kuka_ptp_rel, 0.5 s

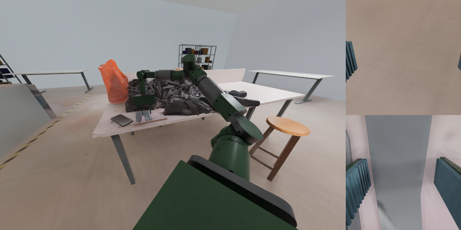R joints 25 61 -37 -49 122 88 45, 679 -486 14, -1 0 -100, -54 -84 1, 55. L joints -84 -88 101 -98 13 44 -17, 642 403 -417, 75 2 -67, 2 -100 -1, 86. Torso joints 388. Base. Head -55 30. Camera 111 -42 391, 49 -71 -50, -82 -57 0

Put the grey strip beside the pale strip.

R: PTP_REL {A1 2.95, A2 0.77, A3 0.22, A4 3.07, A5 0.51, A6 4.92, A7 -1.22}
R: GRIP(53.9)
